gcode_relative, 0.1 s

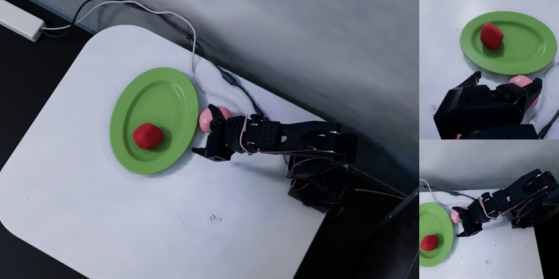R 214 61 84, 62 18 -76, 29 -96 1, 78. Camera -6 416 1382, 15 -27 -95, -88 -48 0

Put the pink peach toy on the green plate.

G91 G1 X-8.1 Y-15.8 Z0.6 A0.0 B0.4 C-4.1 S84.0
